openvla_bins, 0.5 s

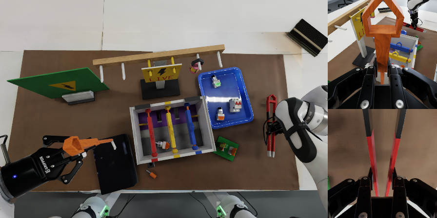R 577 132 803, -4 57 82, 99 12 -4, 31. L -210 99 418, 72 -35 59, 52 85 -13, 20. Camera 866, 2 -15 -99

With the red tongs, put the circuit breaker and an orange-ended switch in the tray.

128 128 128 128 128 128 0 128 128 128 128 128 128 1
